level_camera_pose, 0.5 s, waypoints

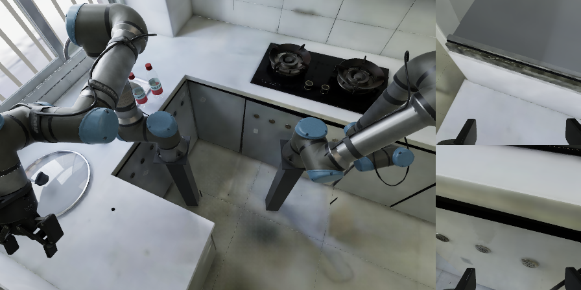R 710 1046 645, 6 70 71, 100 0 -9, 88. L -431 548 64, -4 82 -57, -100 0 7, 87. Camera 1723, -3 85 52, 100 4 0
R677762411506570571600500491088 L392637266496582443400500507087

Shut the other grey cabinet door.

R684755405504578562600500493087
